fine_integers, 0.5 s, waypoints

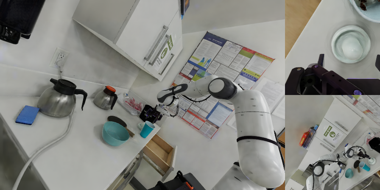R 652 -181 108, 5 -3 -100, 47 88 -1, 89. Camera 54 670 431, 71 -69 -15, -53 -66 53
65236,-18105,10784,7414,29950,-342,8900

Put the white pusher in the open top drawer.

67666,-17064,10039,8007,29600,-390,8900
